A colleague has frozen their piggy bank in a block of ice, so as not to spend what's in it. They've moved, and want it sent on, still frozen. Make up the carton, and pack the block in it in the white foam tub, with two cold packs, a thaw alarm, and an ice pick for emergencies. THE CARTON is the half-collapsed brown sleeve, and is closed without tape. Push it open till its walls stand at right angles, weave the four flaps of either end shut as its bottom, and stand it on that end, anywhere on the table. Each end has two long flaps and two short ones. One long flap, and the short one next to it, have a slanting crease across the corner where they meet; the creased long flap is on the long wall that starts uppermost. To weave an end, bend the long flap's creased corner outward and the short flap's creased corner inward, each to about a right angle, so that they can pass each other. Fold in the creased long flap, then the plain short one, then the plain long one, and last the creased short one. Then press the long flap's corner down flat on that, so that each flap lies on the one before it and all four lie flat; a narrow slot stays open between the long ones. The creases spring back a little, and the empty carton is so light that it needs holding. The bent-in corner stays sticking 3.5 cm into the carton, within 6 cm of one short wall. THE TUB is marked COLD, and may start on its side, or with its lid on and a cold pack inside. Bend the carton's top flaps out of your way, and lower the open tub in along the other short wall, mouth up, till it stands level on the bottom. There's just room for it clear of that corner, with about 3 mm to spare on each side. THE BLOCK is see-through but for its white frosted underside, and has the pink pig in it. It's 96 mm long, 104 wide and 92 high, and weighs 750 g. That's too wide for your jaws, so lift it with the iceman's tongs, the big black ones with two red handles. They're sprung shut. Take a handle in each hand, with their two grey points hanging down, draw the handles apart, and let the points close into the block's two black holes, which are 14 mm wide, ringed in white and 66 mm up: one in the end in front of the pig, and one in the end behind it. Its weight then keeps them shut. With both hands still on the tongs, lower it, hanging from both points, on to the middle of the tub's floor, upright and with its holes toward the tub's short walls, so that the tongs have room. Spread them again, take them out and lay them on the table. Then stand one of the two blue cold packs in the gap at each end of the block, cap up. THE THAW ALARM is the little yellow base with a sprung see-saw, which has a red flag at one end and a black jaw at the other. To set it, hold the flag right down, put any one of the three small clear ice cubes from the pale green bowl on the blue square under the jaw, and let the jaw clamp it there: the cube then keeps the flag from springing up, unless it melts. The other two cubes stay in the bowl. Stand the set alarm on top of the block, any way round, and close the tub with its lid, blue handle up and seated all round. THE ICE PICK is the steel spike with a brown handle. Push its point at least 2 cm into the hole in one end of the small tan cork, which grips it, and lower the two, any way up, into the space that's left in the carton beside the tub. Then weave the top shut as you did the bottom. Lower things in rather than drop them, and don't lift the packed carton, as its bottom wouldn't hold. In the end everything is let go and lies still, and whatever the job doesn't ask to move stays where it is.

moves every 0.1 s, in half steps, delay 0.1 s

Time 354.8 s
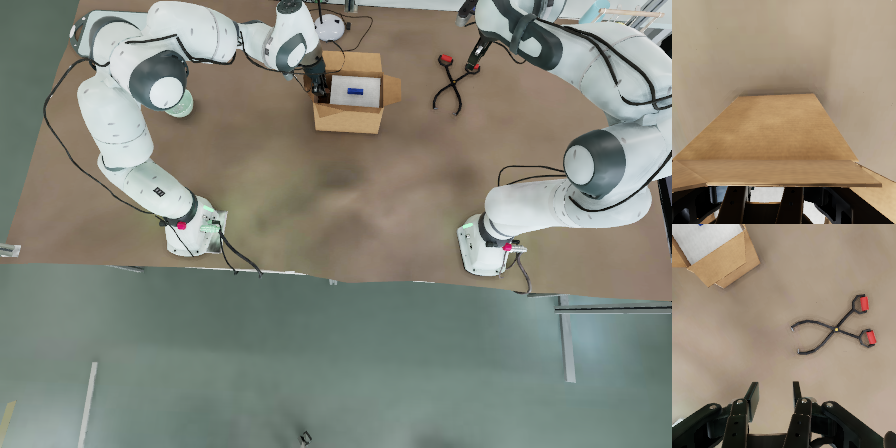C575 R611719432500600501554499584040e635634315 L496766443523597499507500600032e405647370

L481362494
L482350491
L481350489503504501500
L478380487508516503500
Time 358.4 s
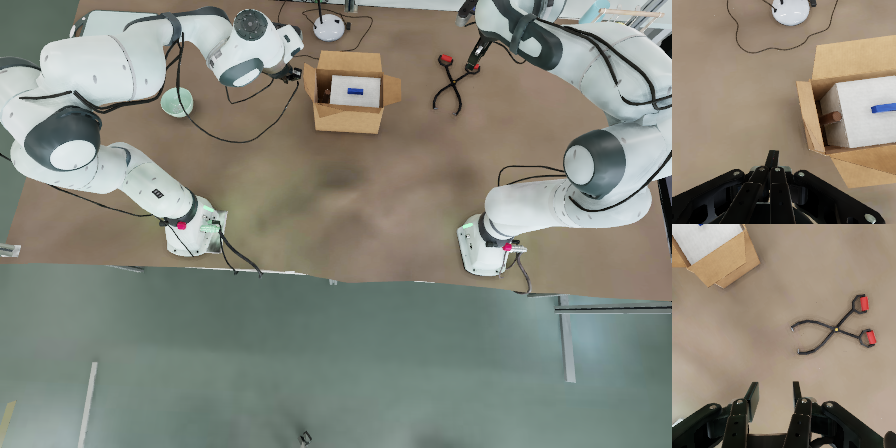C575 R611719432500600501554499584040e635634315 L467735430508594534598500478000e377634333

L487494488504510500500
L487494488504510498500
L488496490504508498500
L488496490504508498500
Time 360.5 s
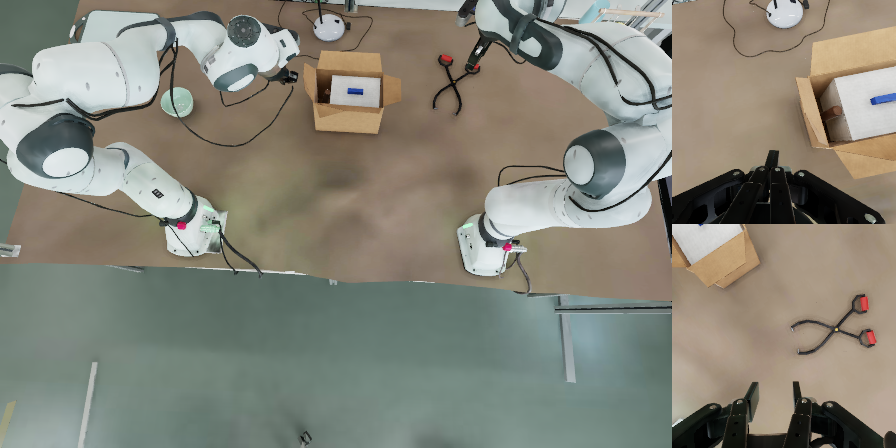C575 R611719432500600501554499584040e635634315 L465734428510592537596500473000e374634330

hold
L504502503
L504502503
L504502503
R496504500498508501460 L513518503
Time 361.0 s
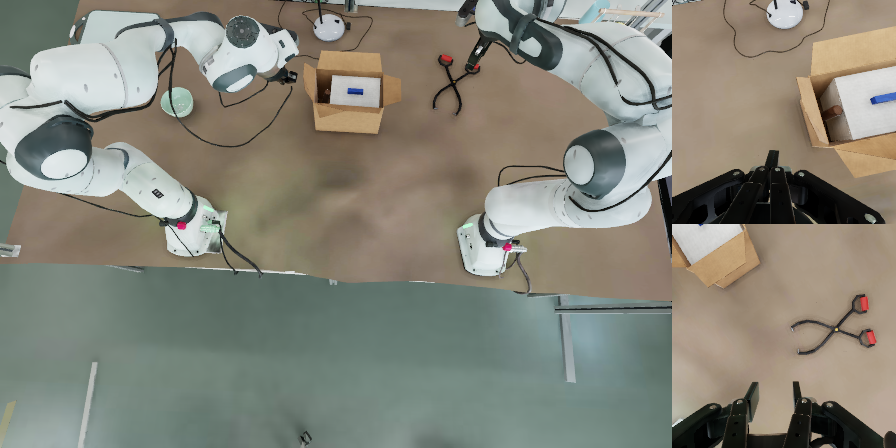C575 R611719432500600501554499584040e635634315 L464734428510592537596500473000e374634329

R492508502496516502460 L523536502
R486514503496528505461 L538560503
R479518502495536507477 L551582503
R477516503496534509492 L555586506
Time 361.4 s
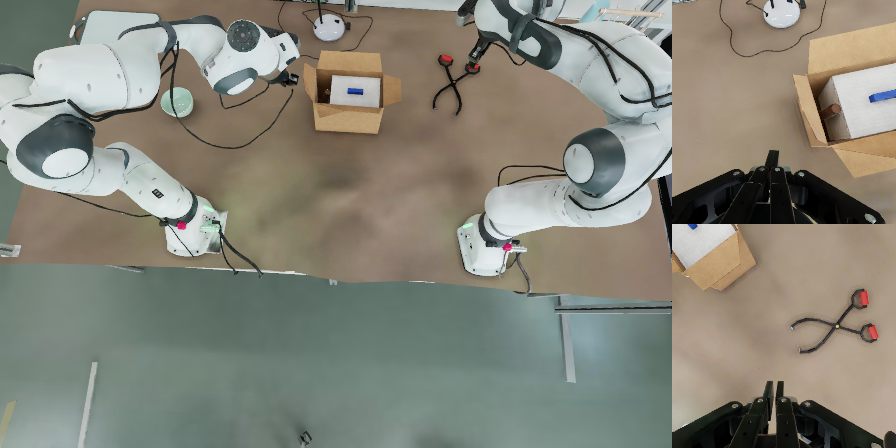C575 R611721432500600500563500578000e635634316 L467738427511592537596500471000e376634331

R471518506494540510500 L556580509
R469520505494546510500 L556568514496496502500
R467522506495552512500 L564538519498494501500
R465522507493554513500 L574514525497494499500
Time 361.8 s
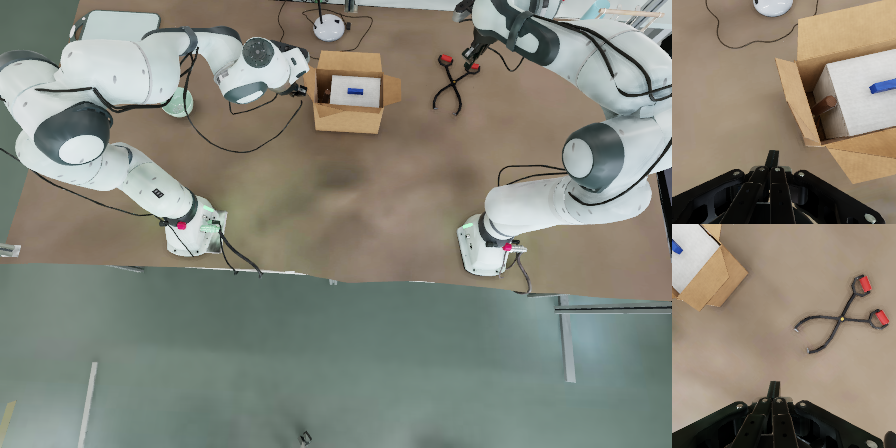C575 R607724433495600497578505563000e635634319 L472748426511593536596501471000e382634338

R467524506493556513500 L582498528499494498500
R469524505492556511500 L582494528
R469526505492556511500 L574496525498494501500
R471526504490556512500 L570500523497494504500
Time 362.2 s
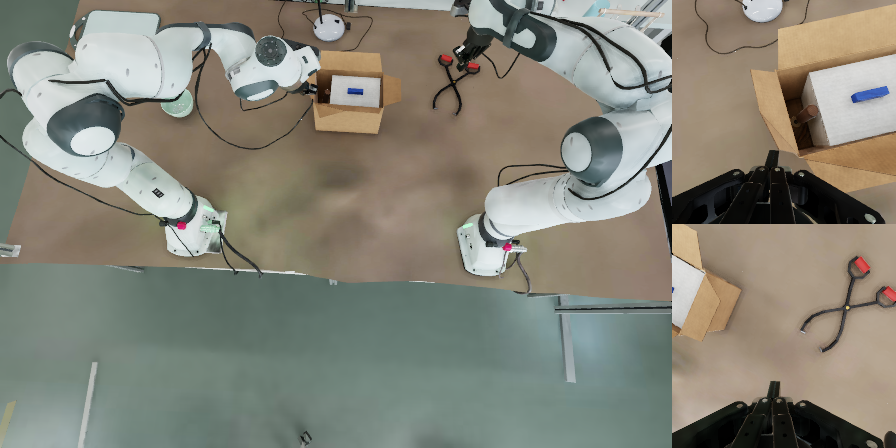C575 R602727434489599496591512539000e634634322 L481746427513592537595499470000e386635342

R472528503489556510500 L553504520497494504500
R474528502489556510500 L538508517497492504500
R474530502489556510500 L522502509496492502500
R473530500488556511500 L510494502496492502500
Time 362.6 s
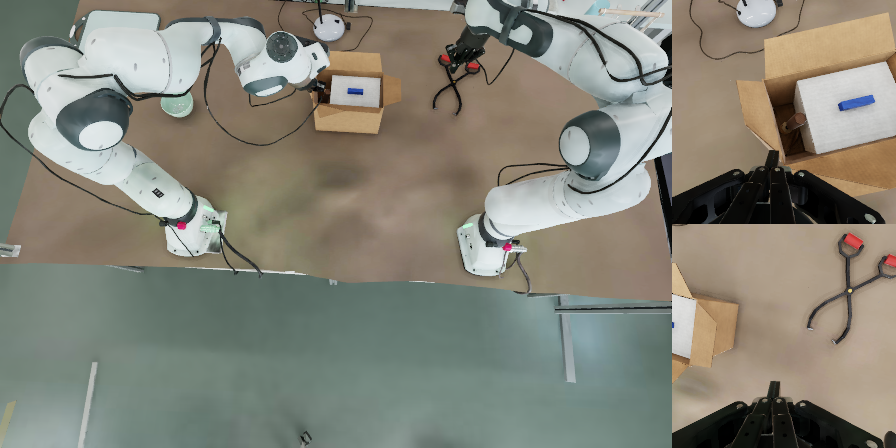C575 R598731435483598494598517512000e634634325 L486745429512592537596499470000e389635344

R473530500487556509500 L509484495496494502500
R475528499485556510500 L510474488496494502500
R473528500485556510500 L518476486496494502500
R473528500485556510500 L525482487496494502500
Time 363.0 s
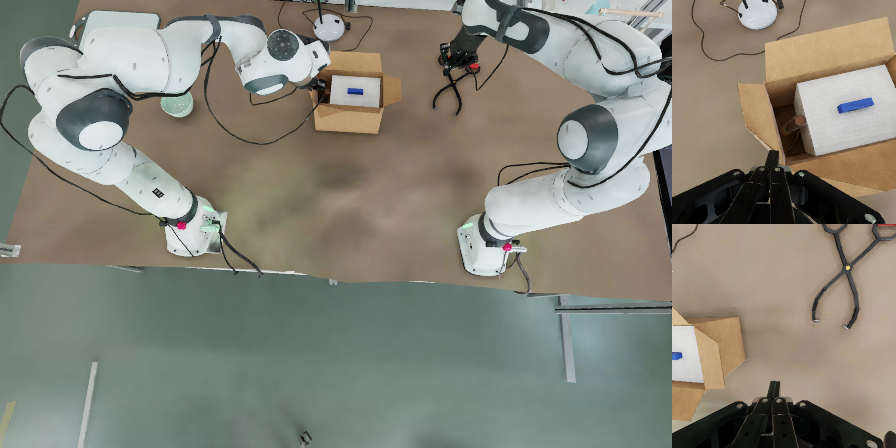C575 R594735435477597492596521484000e634635328 L486742429512592538596500471000e389635344

R475530499484556508500 L523490488494494501500
R475530499484556508500 L520498490494494501500
R475528499482554509500 L514502493494492501500
R475528499482554509500 L512504494494492501500
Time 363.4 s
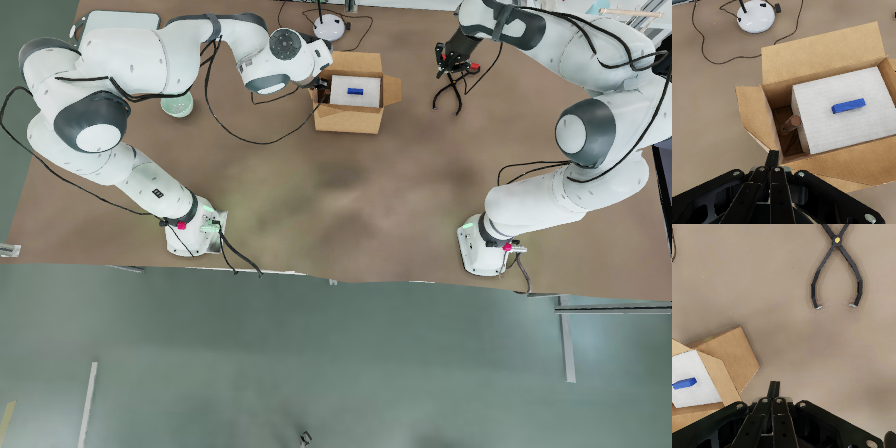C575 R590739436472595491587522457000e634635331 L487741428511592538595501470000e388635343

R475528499479554508500 L512504494494492501500
R473528500479554508500 L513504495494492501500
R473528500479554508500 L513504495494492501500
R473528500479554508500 L516504496495494498500
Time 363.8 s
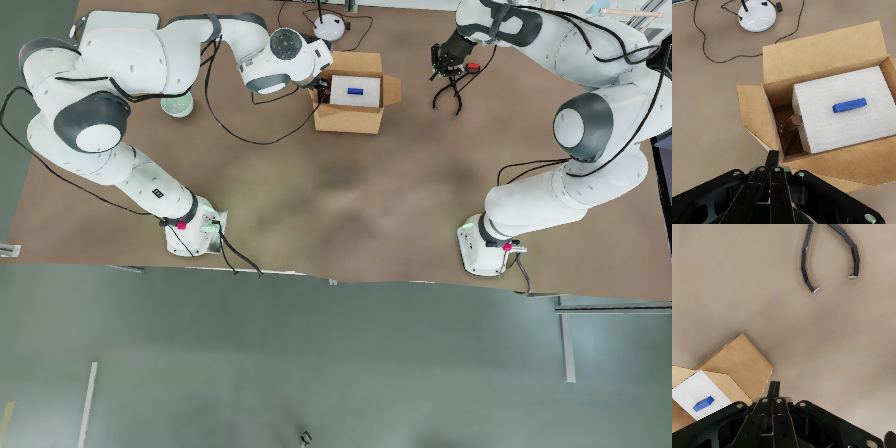C575 R585743437466593489572519433000e634636335 L487740428511592538596501471000e388635343

R473528500477554507500 L514506497495494498500
R475528499477552507500 L513508498495494498500
R475526499477552507500 L513508498495496498500
R475524499479548506500 L513508498496496500500
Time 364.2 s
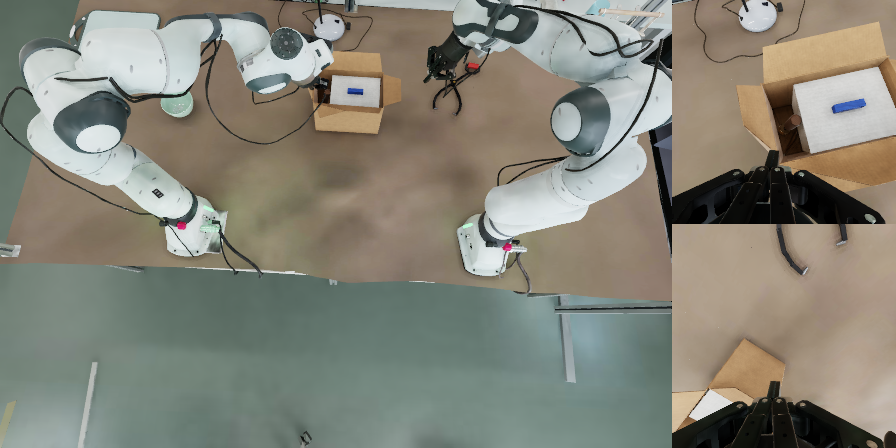C575 R582747437460591488552512415000e633636338 L487740428511592538596501471000e388635343

R481518498483538506500 L513508498496496500500
R483516497487532505500 L513508498496496500500
R485514497487530505500 L513508498496496500500
R483514497487530505500 L513508498496496500500
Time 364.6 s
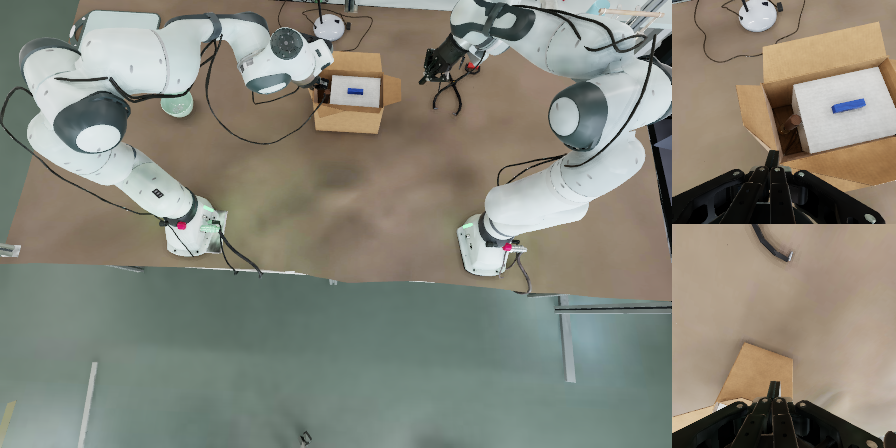C575 R579750438456589488536505407000e633637341 L487740428511592538596501471000e389635344

R485512497489528505500 L513508498496496500500
R485512497491526505500 L512506501
R487512496491524505500 L508506503
R490508494493518504500 L504504503
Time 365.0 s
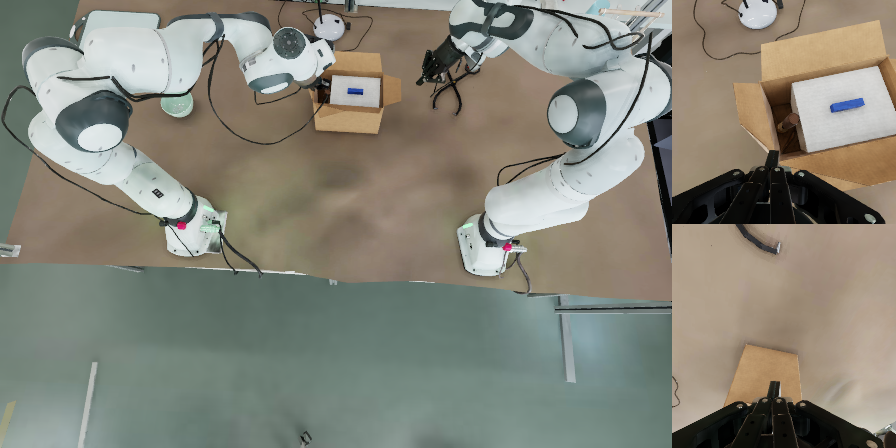C575 R577752438453588488525500403000e633638342 L489741427510592537596501473000e389635344

R493504495496512502500 L503502501
R495502494498508501500
R495500494498506501500
R496500493
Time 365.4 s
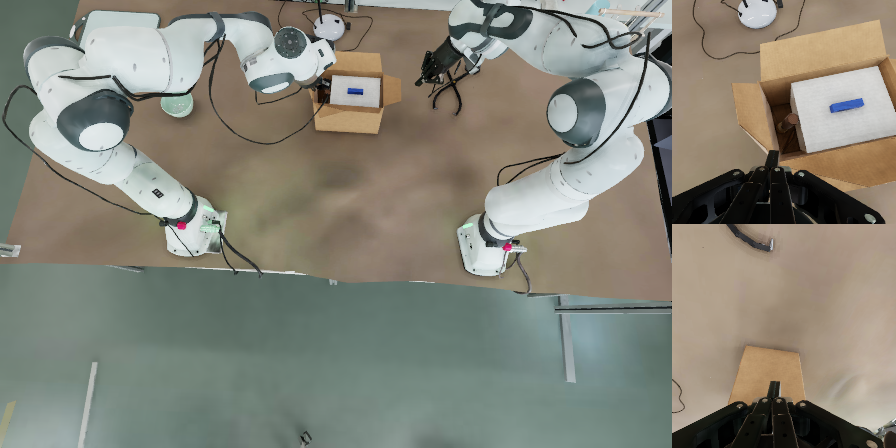C575 R577752438453587488522499402000e633638343 L489741427510592537596500473000e390635345

R496500493
R496500493
R496500493
R496500493
R497500495
R500498496
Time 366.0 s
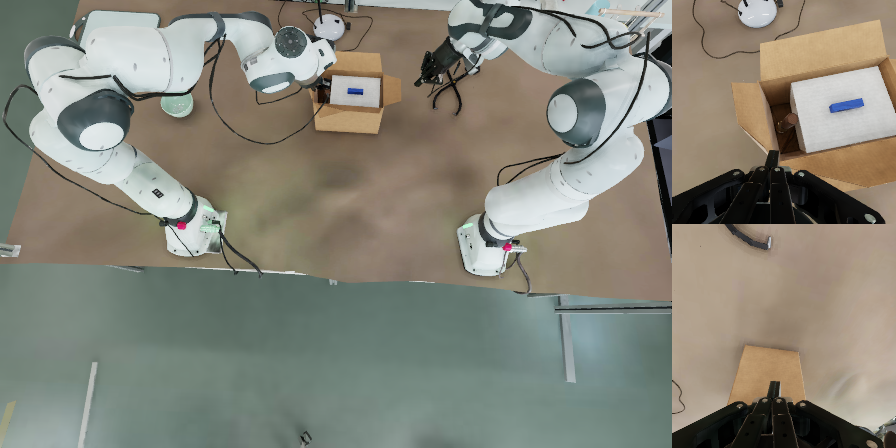C575 R576752438452587488521498402000e633638343 L489741427510593536596500473000e390635345

R503498496
R504496498
R504496498
R504496498
R504496498
R504496498
R504496498
R504496498
R504496498
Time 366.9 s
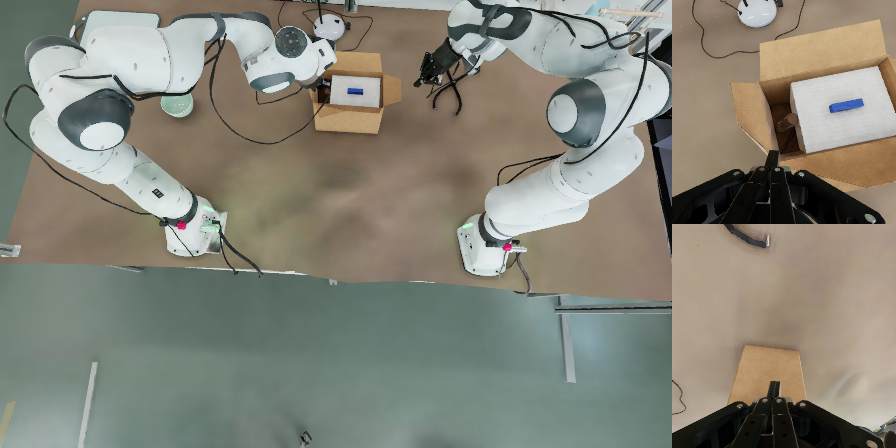C575 R576753438452587488520498402000e633638343 L489741427510593536596500473000e390635345

R503496496
R503496496
R501496497
R501496497
R501496497
R501496497 L485506505
R501496497 L470512511
R501496497 L459518512
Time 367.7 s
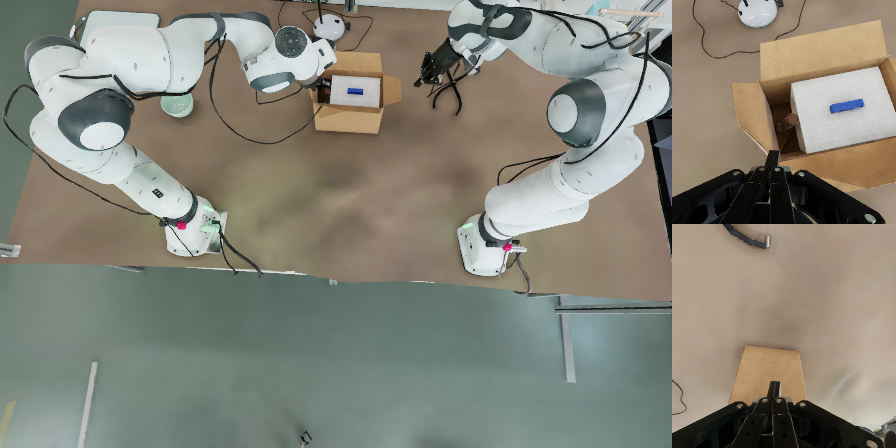C575 R576753438452587489520498402000e633638343 L488741428510593536597500474000e390635345

R501496497 L452522511
R501496497 L462516506
L473508500501506497500
L487506505501508497500
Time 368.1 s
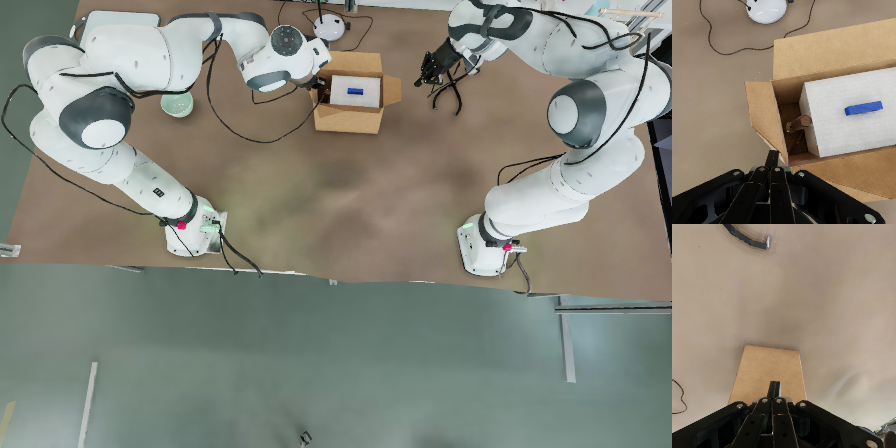C575 R576752438452587489520498402000e633637342 L484744430508593535597501476000e389635345

L494510510503508496500
L499514516503506496500
L506520521504506498500
L511524526502506499500
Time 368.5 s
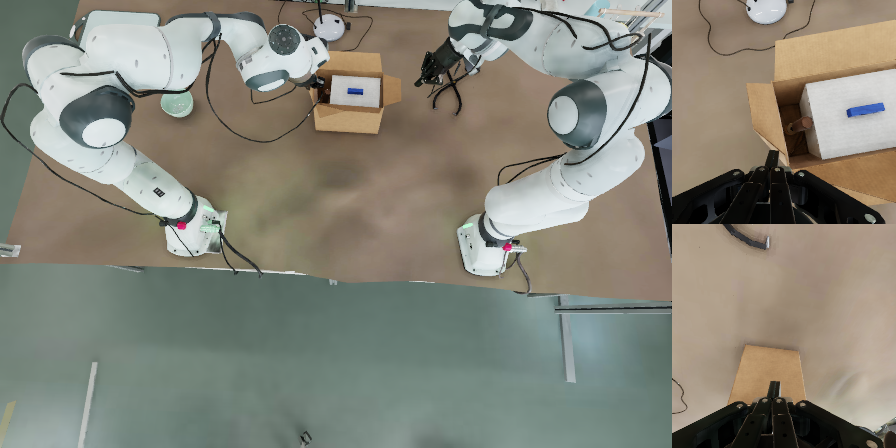C575 R576752438452587489520498402000e633637342 L484745431509593535597500476000e390636346

L518524531502506499500
L523522536504508500500
L524520539504508500500
L519514533504506500500
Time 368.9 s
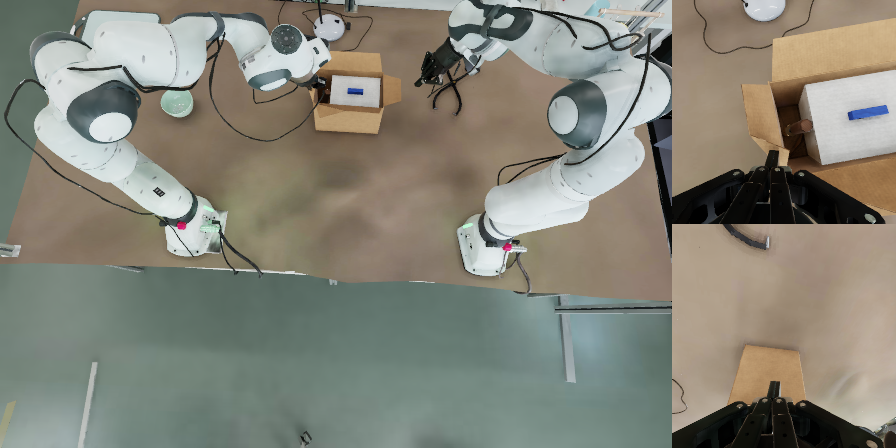C575 R576752438452587489520498402000e633637342 L486748433509594534597499475000e392636349

L514510527504506500500
L508504521506506499500
L504502516507506501500
L493492504507506501500
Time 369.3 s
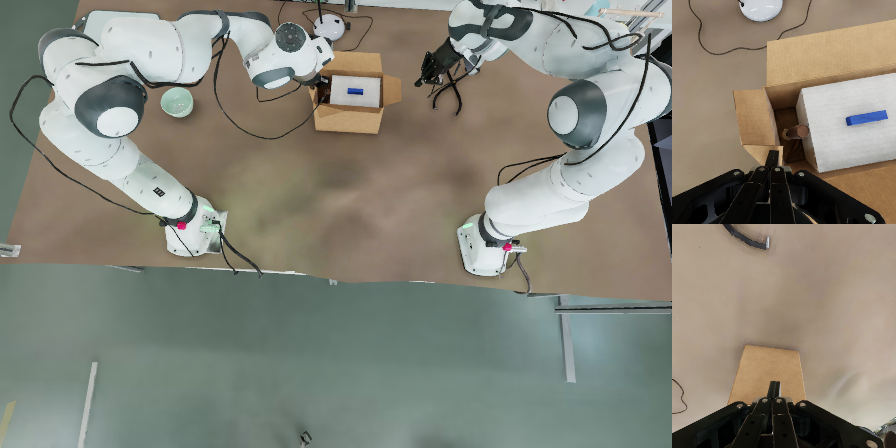C575 R576752438452587489520498402000e633637342 L487749435510594534597499475000e393637351

L484482490507506501500
L474478480506506499500
L465474471507506501500
L458474465505506502500
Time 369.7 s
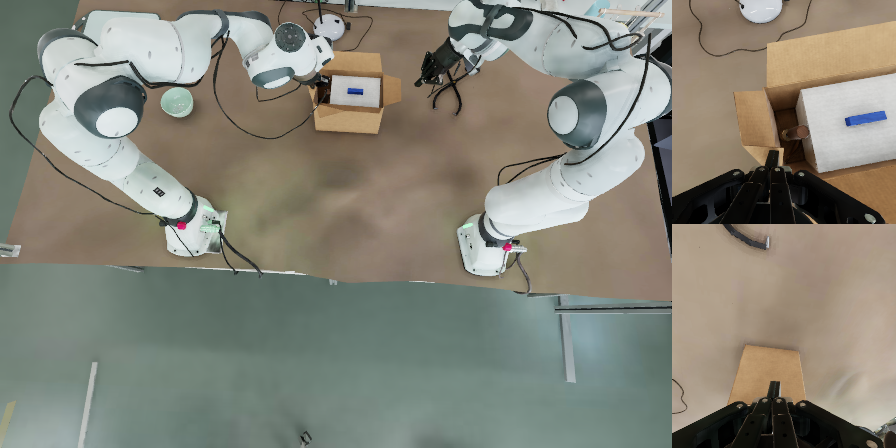C575 R576752438452587489520498402000e633637342 L487748435510593535597499475000e392637350

L457478464504506500500
L458482465
L461486468
L463490472
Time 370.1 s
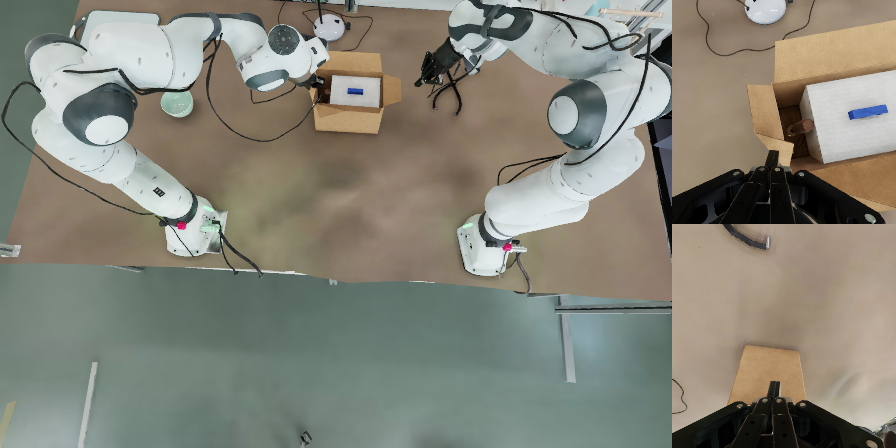C575 R576752438452587489520498402000e633637342 L483746432510593535597500475000e390635346

L466492473
L467492474
L471492479502506499500
L478492482502506499500
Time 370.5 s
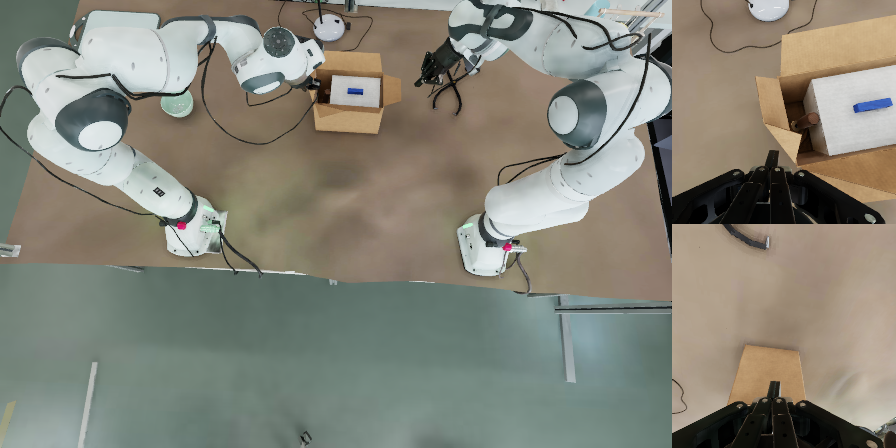C575 R576752438452587489520498402000e633637342 L480745430509593535597500475000e388635344

L481492485502506499500
L484494486502506499500
L485494488502506499500
L485494488502506499500
L485494488502506499500
L485494488502506499500
L485494488502506499500
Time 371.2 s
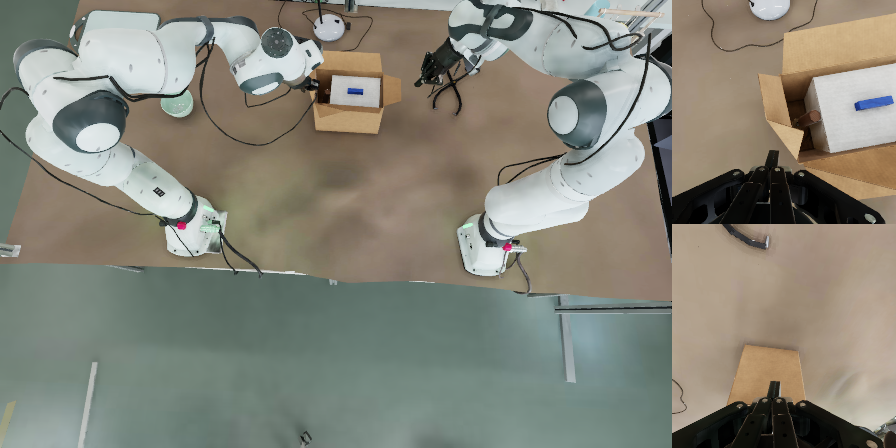C575 R576752437452587489520498402000e633637342 L480745429509593535597500475000e387635342

L486494489
L489494492
L495496496
hold
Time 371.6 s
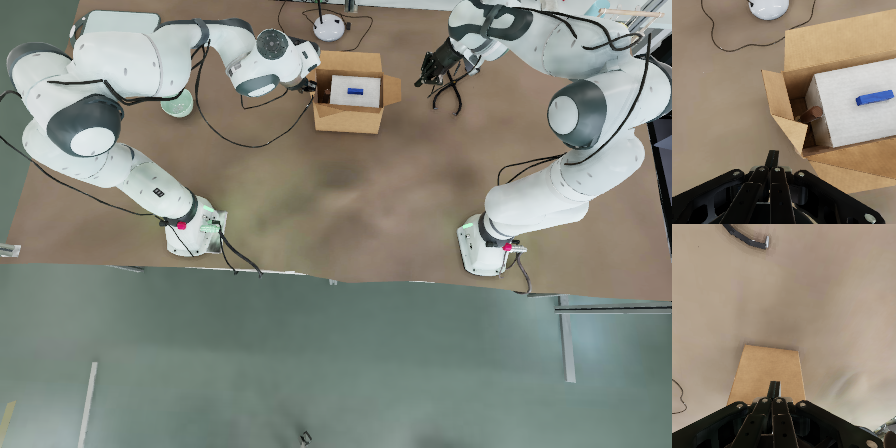C575 R576752437452587489520498402000e633637342 L478744428510593536596500473000e385634341

hold
L506502504
L506504504
L506504504
L506504504
L506504504
L506504504
L506504504
L506504504
L506504504
L506504504
L505504504
L505504504
L505502504
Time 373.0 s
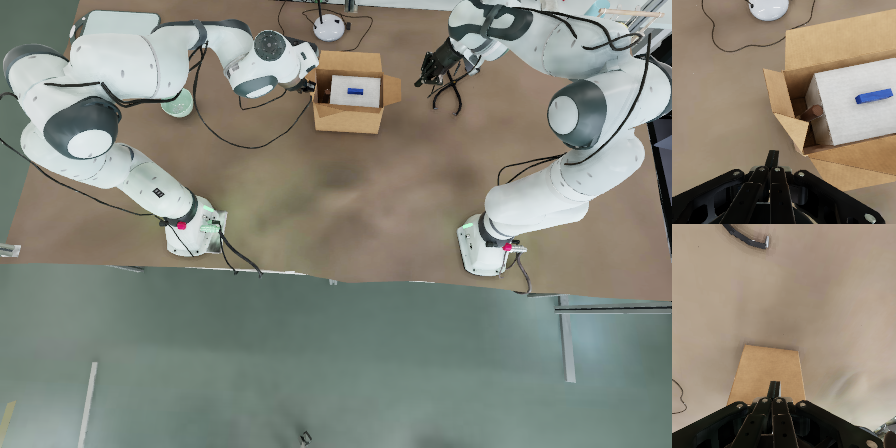C575 R576752437452587489520498402000e633637342 L477744427511593536596500473000e384634340

L505502504
L505500504
L505500504
L517506494
L530514480
L550524461
L566532449
